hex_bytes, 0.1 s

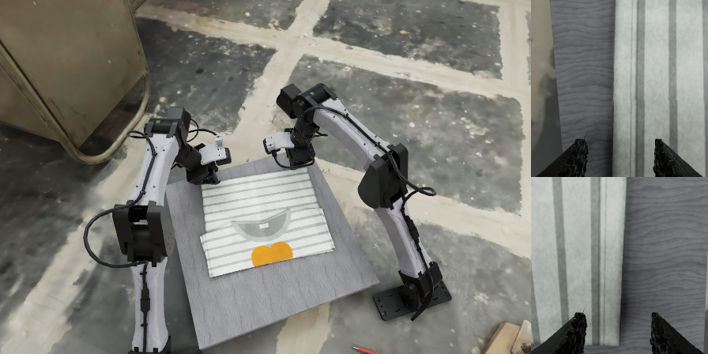R 79 811 591, -17 98 -4, -20 0 98, 43. L -147 817 544, 49 87 8, 20 -2 -98, 42. Camera 939, 0 83 55, 100 0 0

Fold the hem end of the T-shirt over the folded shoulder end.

8008008008008008008DD8048037F87FF8087FD8DE
